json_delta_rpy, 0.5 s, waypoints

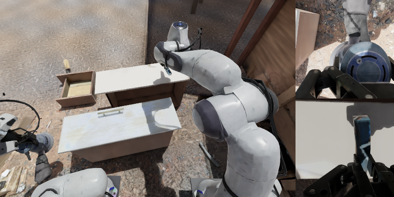R 725 -79 460, 25 9 -96, -23 97 3, 17. L 177 656 421, -2 -3 -100, -46 89 -2, 75. Camera 3 7 1111, 57 5 -82, 3 -100 -4

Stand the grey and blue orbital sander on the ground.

{"right": {"position": {"x": 22.9, "y": 1.6, "z": -61.9}, "rotation": {"roll": -2.3, "pitch": -0.2, "yaw": -1.9}, "grip": 0.00}, "left": {"position": {"x": 40.3, "y": 48.0, "z": -123.9}, "rotation": {"roll": 1.4, "pitch": -0.9, "yaw": -1.2}, "grip": 0.40}}
